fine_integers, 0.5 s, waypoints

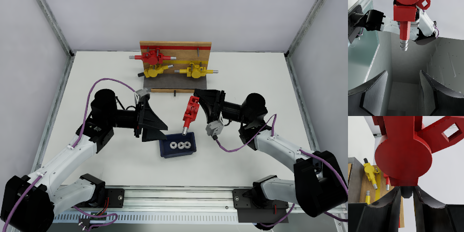R 293 -60 269, 24 97 6, 7 -8 99, 17. L 147 51 284, -3 -100 -7, 10 -8 99, 54. Camera -174 16 938, 50 0 -87, 1 -100 0
29300,-5997,26933,3402,20498,21978,1690,14654,5063,28373,16448,628,-1056,5384

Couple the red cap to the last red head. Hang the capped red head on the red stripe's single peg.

32620,-11824,22957,7395,20650,19066,0,14174,5162,27524,16573,767,-1439,5386
